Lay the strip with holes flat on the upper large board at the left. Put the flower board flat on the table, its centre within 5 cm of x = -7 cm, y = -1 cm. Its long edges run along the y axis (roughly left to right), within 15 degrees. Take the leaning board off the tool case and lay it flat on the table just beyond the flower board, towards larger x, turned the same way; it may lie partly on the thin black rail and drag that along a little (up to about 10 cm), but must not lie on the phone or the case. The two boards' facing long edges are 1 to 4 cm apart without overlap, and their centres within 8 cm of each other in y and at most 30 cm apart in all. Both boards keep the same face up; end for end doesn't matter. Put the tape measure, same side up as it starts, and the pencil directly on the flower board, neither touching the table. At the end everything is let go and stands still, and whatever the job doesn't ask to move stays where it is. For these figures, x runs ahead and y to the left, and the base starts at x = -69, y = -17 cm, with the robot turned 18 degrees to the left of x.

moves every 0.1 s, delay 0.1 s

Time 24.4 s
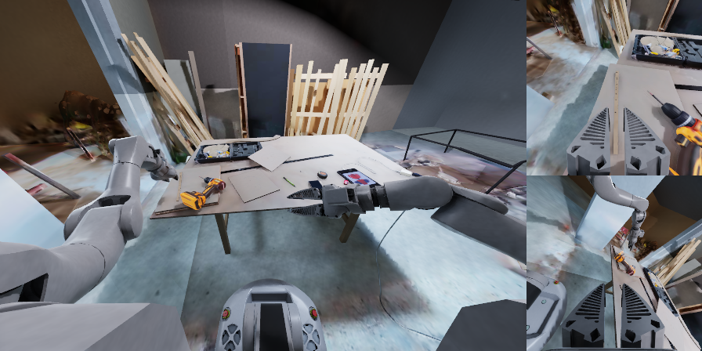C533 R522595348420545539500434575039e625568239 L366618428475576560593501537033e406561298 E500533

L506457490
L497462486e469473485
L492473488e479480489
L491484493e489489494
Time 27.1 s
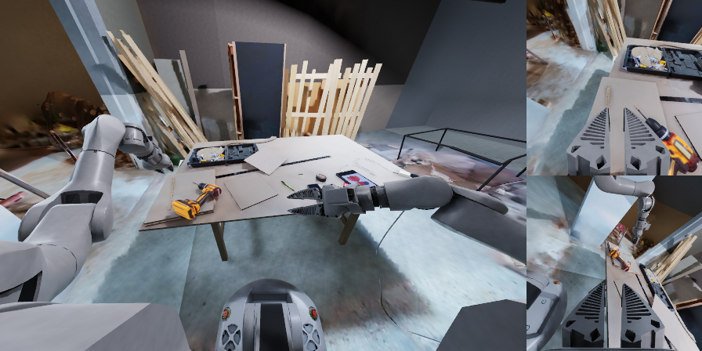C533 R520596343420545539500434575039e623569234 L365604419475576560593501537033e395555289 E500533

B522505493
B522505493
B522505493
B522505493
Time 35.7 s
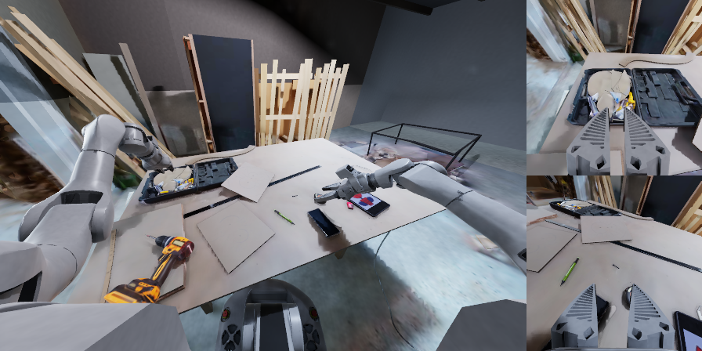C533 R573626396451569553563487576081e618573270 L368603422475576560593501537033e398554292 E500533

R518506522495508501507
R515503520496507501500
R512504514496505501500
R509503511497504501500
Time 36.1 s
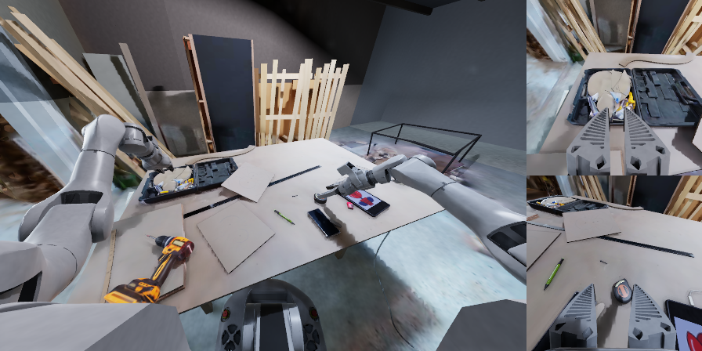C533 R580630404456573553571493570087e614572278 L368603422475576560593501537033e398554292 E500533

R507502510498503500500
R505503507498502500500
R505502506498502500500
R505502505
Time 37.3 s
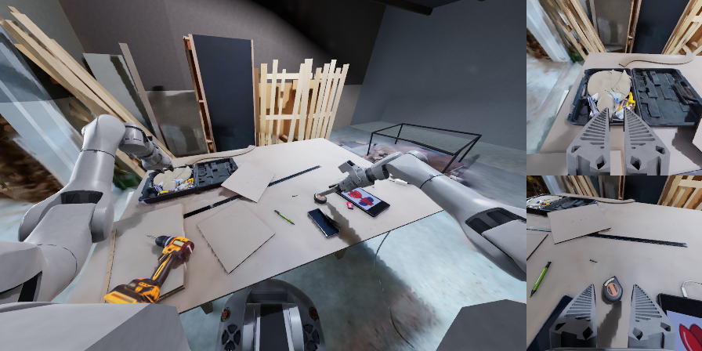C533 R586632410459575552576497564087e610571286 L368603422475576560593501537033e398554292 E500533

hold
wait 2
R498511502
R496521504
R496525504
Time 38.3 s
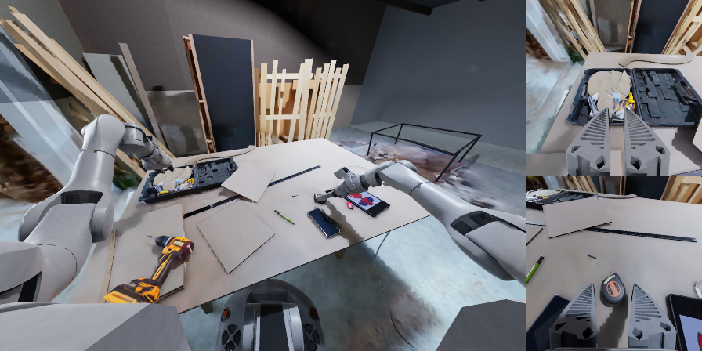C533 R584642411459575551576497565087e606574287 L368603422475576560593501537033e398554292 E500533

R500509502
R500508502
R500507503
R500505503
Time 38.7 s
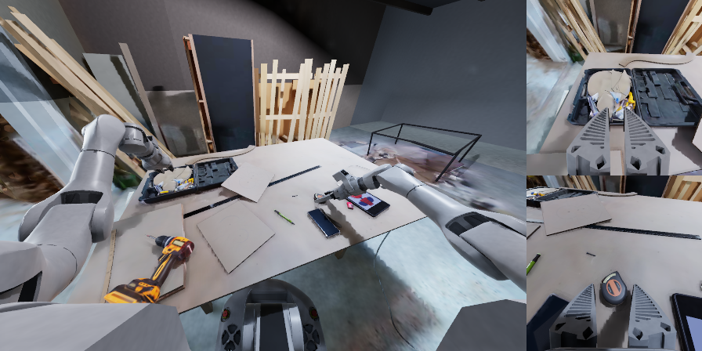C533 R583646412459575551576498565087e604575288 L368603422475576560593501537033e398554292 E500533

R501505502
R501505502
R501505502
R501502502500500500494
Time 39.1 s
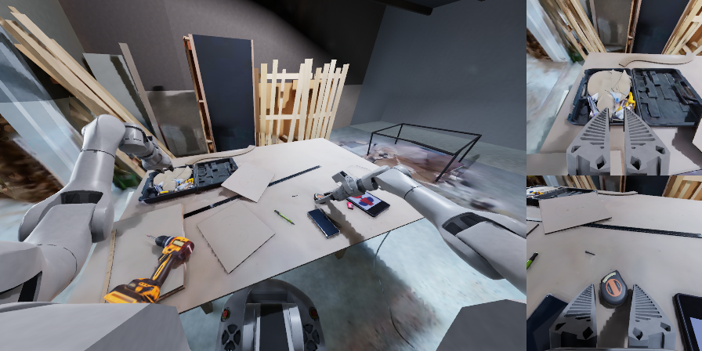C533 R583648412458575551576498565087e603575288 L368603422475576560593501537033e398554292 E500533

R501500502500500500494
R500499501500500500488
R500500500500500500488
R500500500500500500488
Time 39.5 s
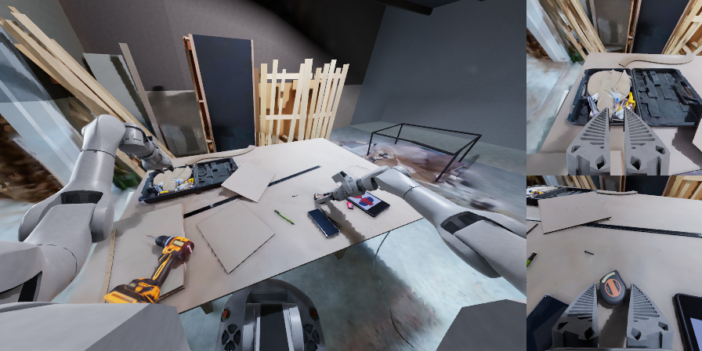C533 R583648412459575551576498565073e603575289 L368603422475576560593501537033e398554292 E500533

R500500500500500500488
R500500500500501500488
R501500500500501500488
R501501500500500500494
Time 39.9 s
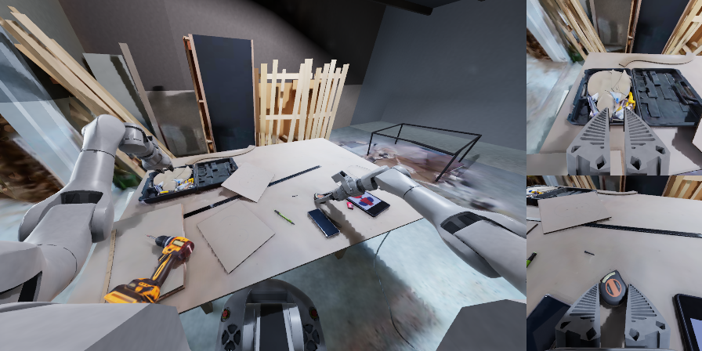C533 R583648413459575551576497565064e603575289 L368603422475576560593501537033e398554292 E500533

R500501500500500500494
R500500500500500500494
R500500500500500500504
hold
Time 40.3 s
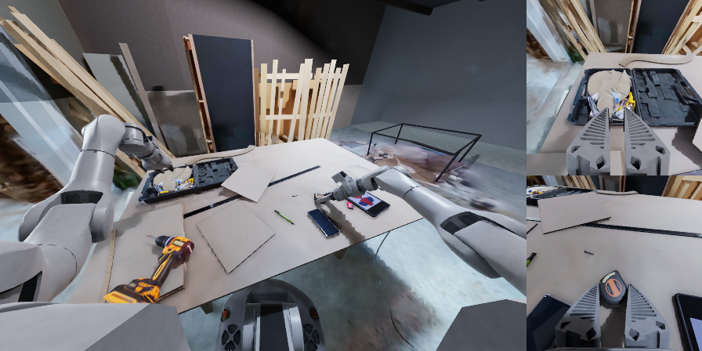C533 R583648413459575552576497565064e603575288 L368603422475576560593501537033e398554292 E500533

hold
R500487500
R499474500
R488471495
R475475490500499501500
R479488488
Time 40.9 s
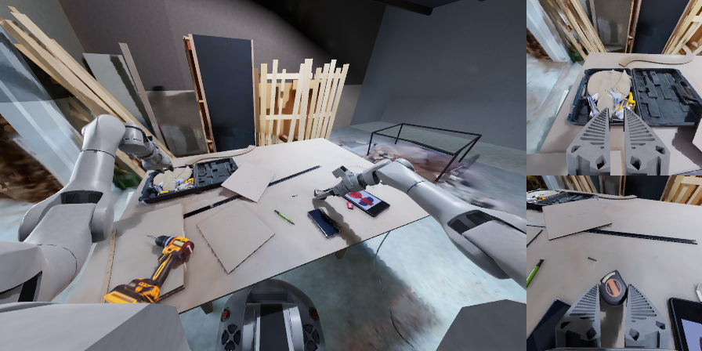C533 R580640412459575552576497565064e605574287 L368603422475576560593501537033e398554292 E500533

R478496487500498500500
R472500485
R465501482499498501500
R476502487
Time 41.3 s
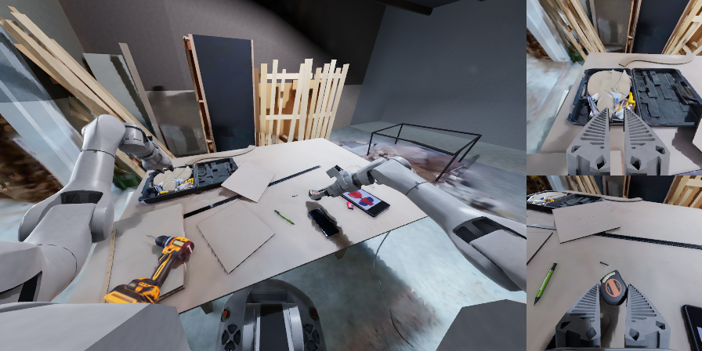C533 R570637407458575551575497566064e606576284 L368603422475576560593501537033e398554292 E500533

R476500489500498501500
R471500486
R462501482500498501500
R475502487
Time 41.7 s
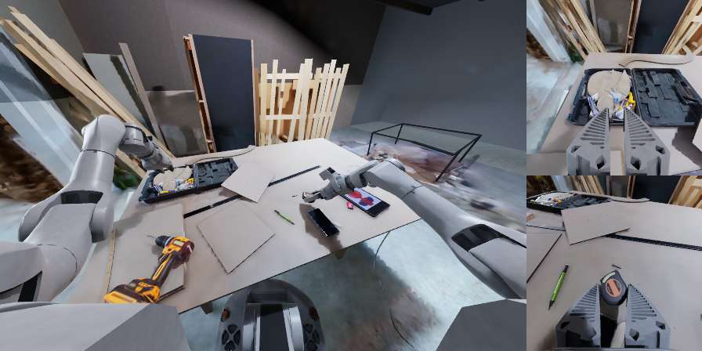C533 R560637402457575550573497568064e605579281 L368603422475576560593501537033e398554292 E500533

R475500488499498501500
R471499486
R463499483500497501500
R475501487
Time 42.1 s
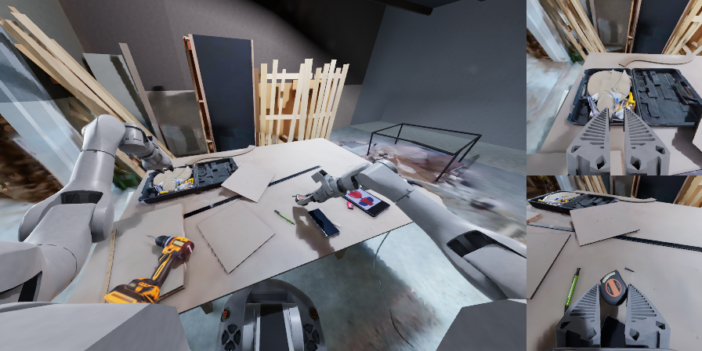C533 R549637397456575549572497569064e602582280 L368603422475576560593501537033e398554292 E500533

R475501488
R469501485499498500500
R462500482499497501500
R475500488
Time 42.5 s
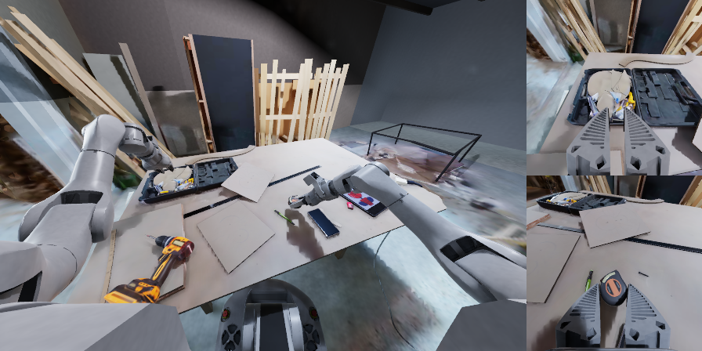C533 R539637392455575548570497571064e599585278 L368603422475576560593501537033e398554292 E500533

R475500487
R469501484500498500500
R462501481500497501500
R476500488
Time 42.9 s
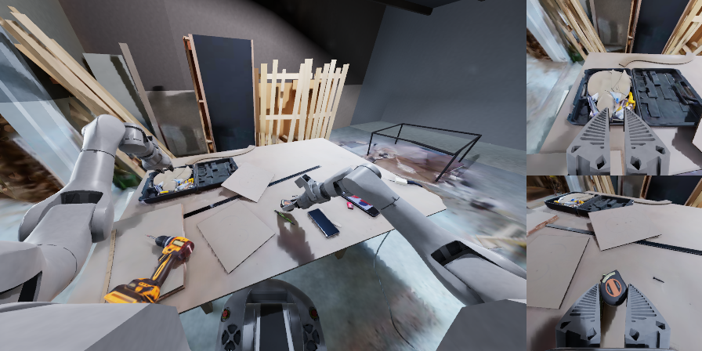C533 R528637387454575547569497573064e595588278 L368603422475576560593501537033e398554292 E500533

R477500489e494503501
R471501486500498500500e491503502
R463498483500497500500
R476496491
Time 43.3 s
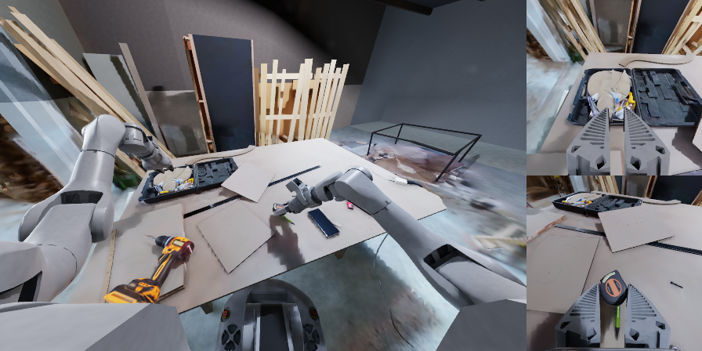C533 R518638381453576545567498574064e591590277 L368603422475576560593501537033e398554292 E500533

R476496492500499501500
R472498489500498500500
R464498485
R477496492
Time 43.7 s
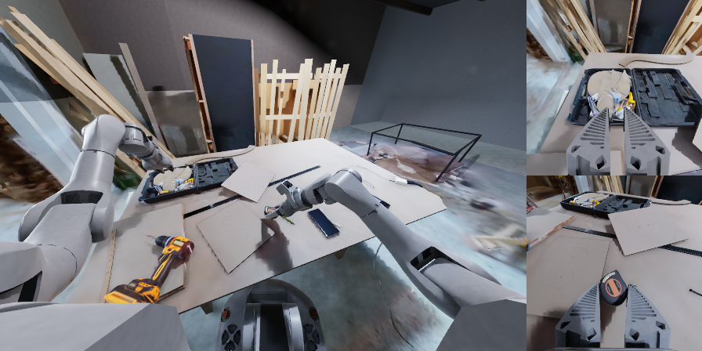C533 R507638376452576544565498576064e585592277 L368603422475576560593501537033e398554292 E500533

R477496492501498501500
R471497489
R463497483500497501500
R478495492
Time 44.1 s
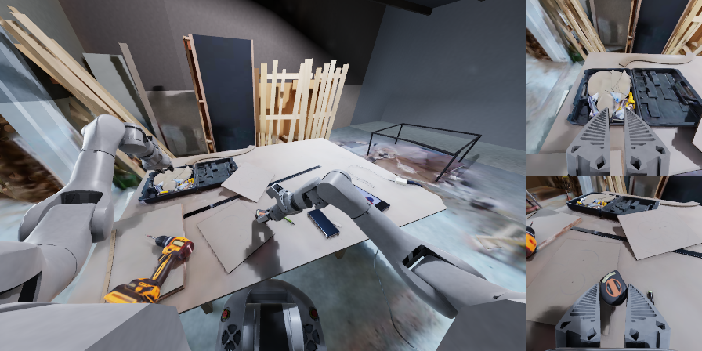C533 R496638371451576543564498577064e582593278 L368603422475576560593501537033e398554292 E500533

R478496493
R471498489500498500500
R465498485
R478496493
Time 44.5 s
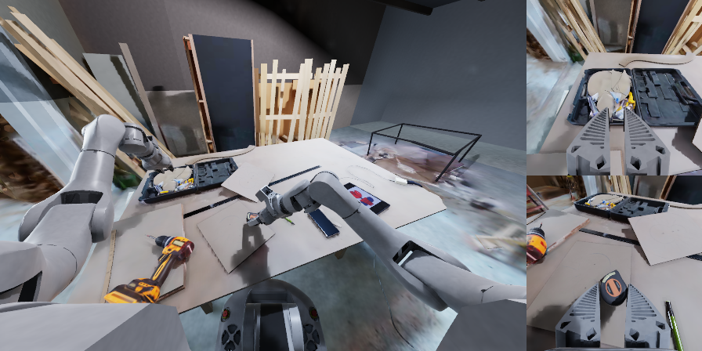C533 R486638366450576542562498578064e578593281 L368603422475576560593501537033e398554292 E500533

R477497492500499501500
R472499488500498500500e487500505
R464498483e483500505
R477496493
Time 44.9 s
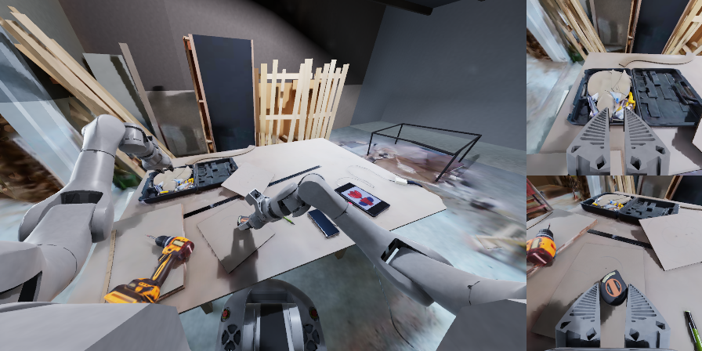C533 R476638361449576541560498580064e573593282 L368603422475576560593501537033e398554292 E500533

R475495493501498501500
R470498489
R465497487500498501500
R477498491e493496507
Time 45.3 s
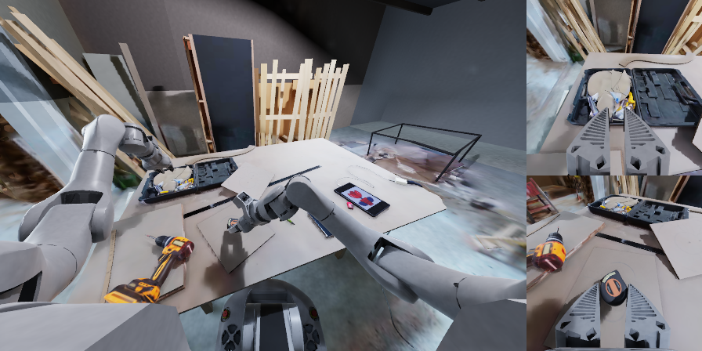C533 R465637357448575540558497581064e567593283 L368603422475576560593501537033e398554292 E500533

R482504492e502495509
R485505499
R484506497501500501500
R488503498e504495508
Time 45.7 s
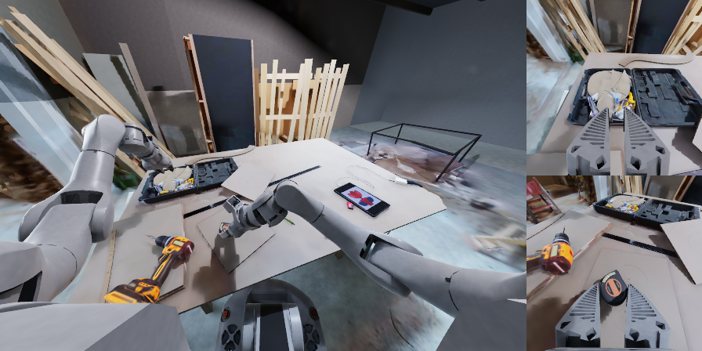C533 R457640353447576539557497582064e565592284 L368603422475576560593501537033e398554292 E500533

R495505501e511493511
R502507507
R502508505
R501507503
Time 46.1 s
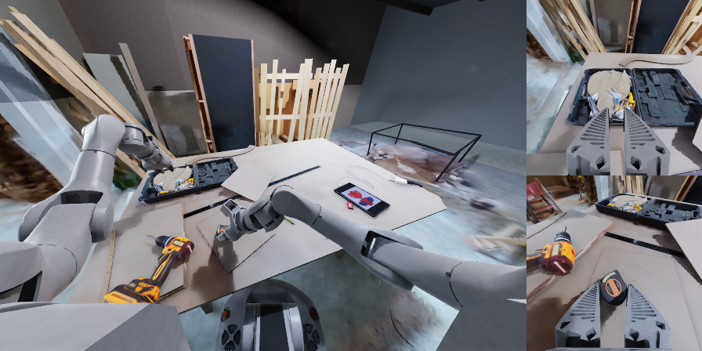C533 R455643352447575539557498582064e567591286 L368603422475576560593501537033e398554292 E500533

R500506503e509493510
R501504503e510491512
R503501508
R502503506
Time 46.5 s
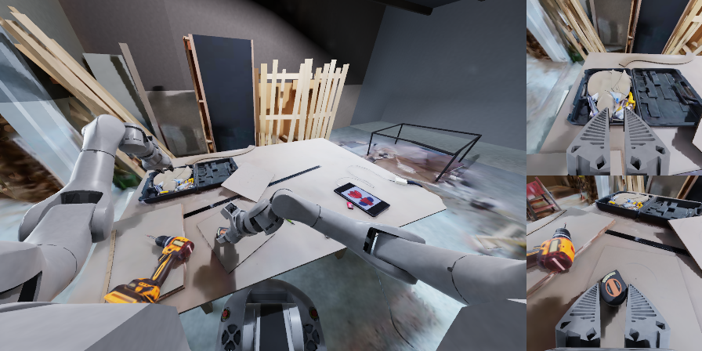C533 R455645351447575539557498582064e570589288 L368603422475576560593501537033e398554292 E500533

R500505502
R500504503
R500502502500500500517e504495506
R500500502500500500517e503495506
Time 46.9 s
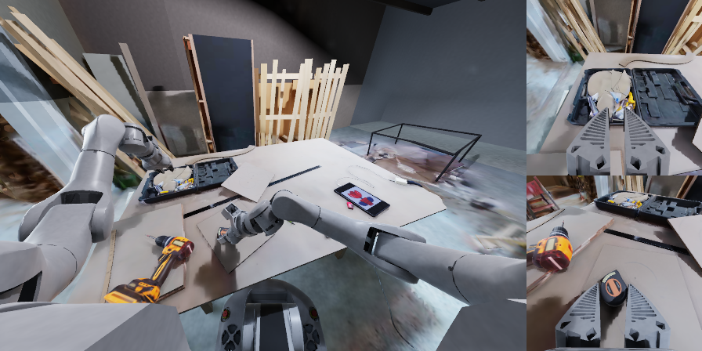C533 R455646352447575539557498582066e571589288 L368603422475576560593501537033e398554292 E500533

R500500500500500500513 B500500500
R500500500 B500500500
hold
R498501497
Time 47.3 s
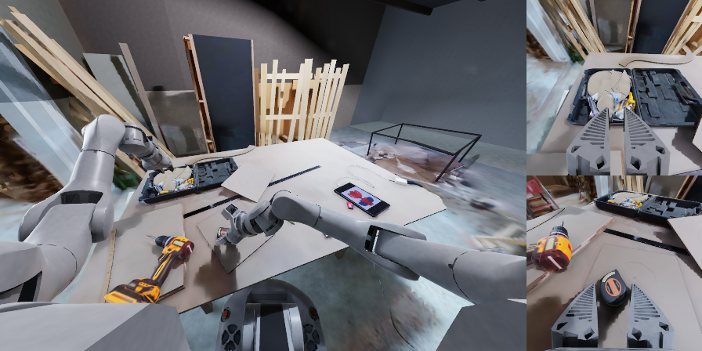C533 R455647352447575540557497582080e572588289 L368603422475576560593501537033e398554292 E500533

R499500498
R499500498
R501488497
R503476495
R510468497
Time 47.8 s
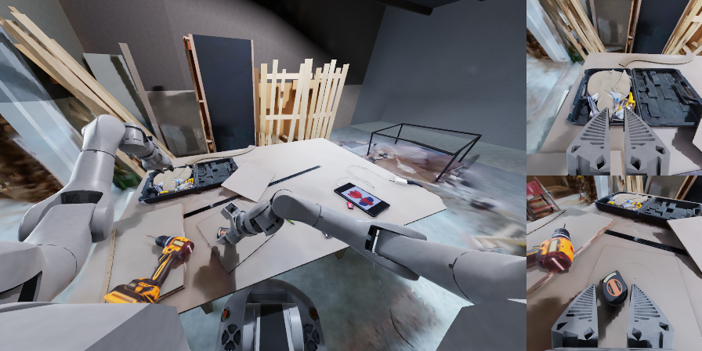C533 R455643351447575540557497582080e572588289 L368603422475576560593501537033e398554292 E500533

R515466498e512489512
R525479505501501501494e527489508
R534489515503502501494
R536496515502503501495
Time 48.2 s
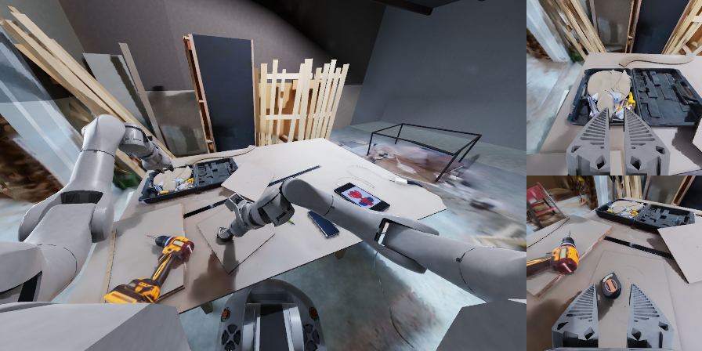C533 R462633351446574540557498582075e578585292 L368603422475576560593501537033e398554292 E500533

R537498516502503502493
R537502514501503502494e538491490
R539503514501504502500
R525501510
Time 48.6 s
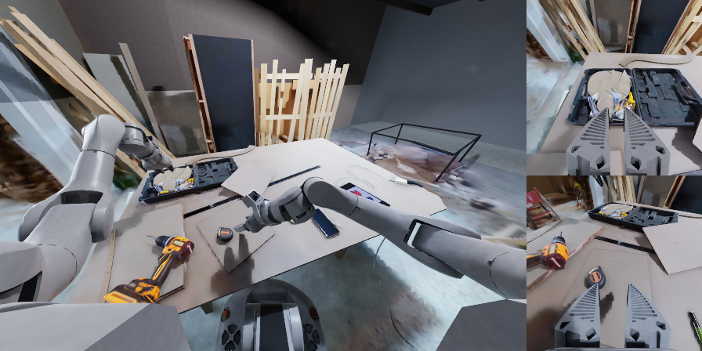C533 R476633356446572543560498580066e591583289 L368603422475576560593501537033e398554292 E500533

R525502510501502501494
R529501511501502502494
R538502515502503501500
R525502509
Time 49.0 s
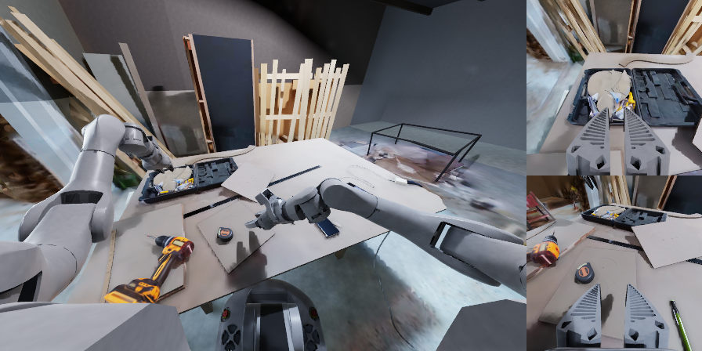C533 R487633360446570546563498578059e601580284 L368603422475576560593501537033e398554292 E500533

R525501509501502501494
R529500511501503502494
R538502514502503502500
R524502508
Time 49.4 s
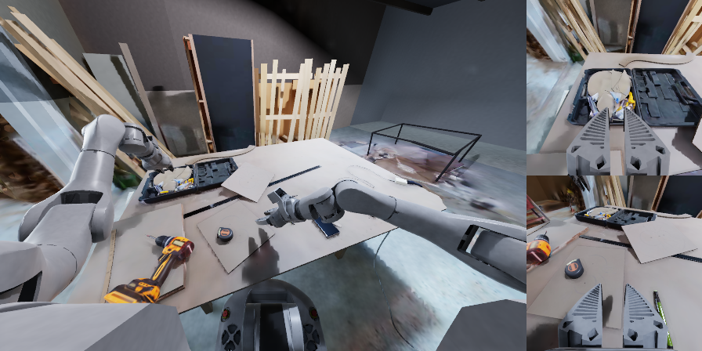C533 R497633364446568549565498576053e610576279 L368603422475576560593501537033e398554292 E500533

R525502509501502501494
R529500511501503502494
R538502514501504502500
R527503510
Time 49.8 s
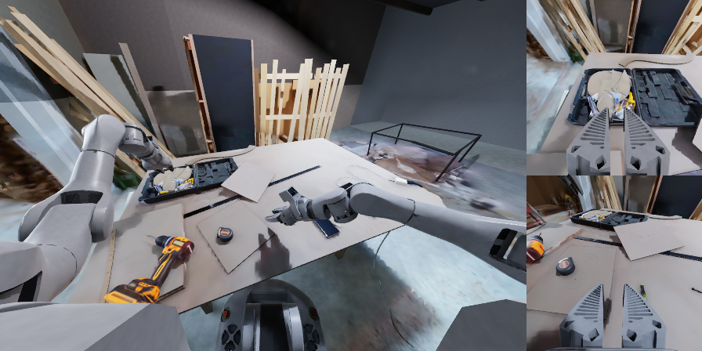C533 R508633368445566551567498574046e617572274 L368603422475576560593501537033e398554292 E500533

R526503510501502500494e508496488
R525501510502502501494e509496487
R526506507
R523504507500502501500
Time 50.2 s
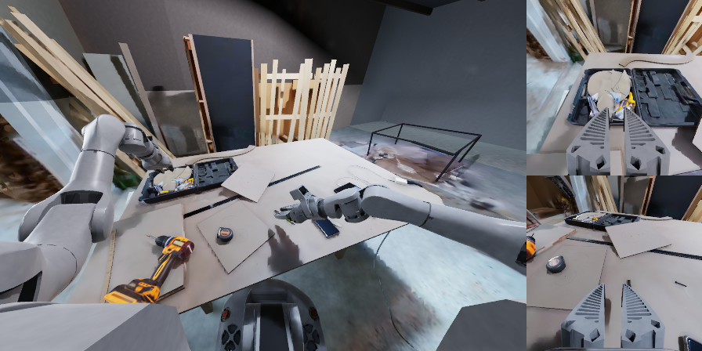C533 R517634372446565554569498572040e621569269 L368603422475576560593501537033e398554292 E500533

R519501508
R515501506
R512500505
R511500505501501500500
